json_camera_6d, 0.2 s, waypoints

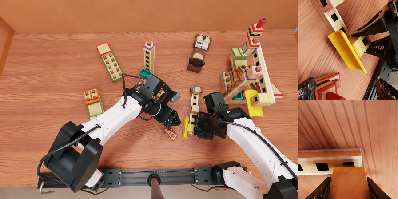R 199 129 746, -26 31 92, -19 92 -36, 30. L 97 80 704, 71 42 57, 48 30 -82, 69. Camera 796, 0 -34 -94
{"right": {"position": [0.199, 0.129, 0.746], "rotation": [0.947, 0.264, 0.184, -0.186, 0.915, -0.358], "gripper": 0.030}, "left": {"position": [0.097, 0.080, 0.704], "rotation": [0.517, -0.856, -0.003, 0.485, 0.295, -0.823], "gripper": 0.069}}

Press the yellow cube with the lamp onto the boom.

{"right": {"position": [0.198, 0.131, 0.749], "rotation": [0.947, 0.263, 0.184, -0.185, 0.915, -0.358], "gripper": 0.000}, "left": {"position": [0.096, 0.080, 0.704], "rotation": [0.517, -0.856, -0.003, 0.485, 0.295, -0.823], "gripper": 0.069}}
